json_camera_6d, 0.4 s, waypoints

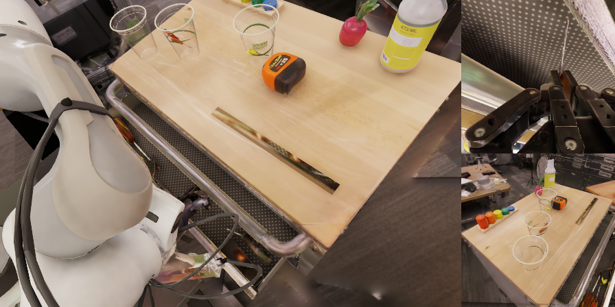R -76 82 564, 28 -26 93, -90 26 34, 9. Camera 451, -20 -46 -86
{"arm": {"position": [-0.076, 0.082, 0.564], "rotation": [0.325, 0.932, 0.162, -0.904, 0.256, 0.342], "gripper": 0.009}}

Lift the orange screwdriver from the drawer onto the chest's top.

{"arm": {"position": [-0.097, 0.087, 0.550], "rotation": [0.408, 0.913, -0.025, -0.890, 0.404, 0.209], "gripper": 0.000}}
